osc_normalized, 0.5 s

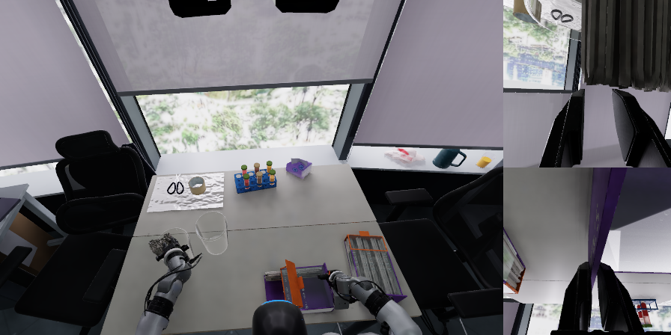R 256 -234 81, 46 2 -89, -3 100 1, 5. L 348 349 245, 78 47 -42, -56 82 -12, 20. Camera -48 46 1020, 69 -1 -72, -4 -100 -3

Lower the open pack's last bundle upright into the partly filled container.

[0.000, 0.000, 0.000, 0.000, 0.000, 0.000, 1.00, -0.148, -0.285, -0.056, -0.313, 0.194, 0.178, 0.48]
